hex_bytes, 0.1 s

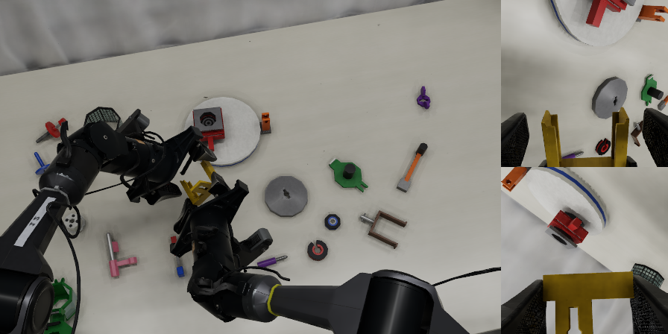R -76 862 349, -15 50 85, -69 56 -46, 60. L -101 864 389, 55 81 19, 68 -57 46, 84. Camera 986, 0 91 42, 100 0 0

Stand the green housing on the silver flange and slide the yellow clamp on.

800800800800800800CF27F980180280080080024A
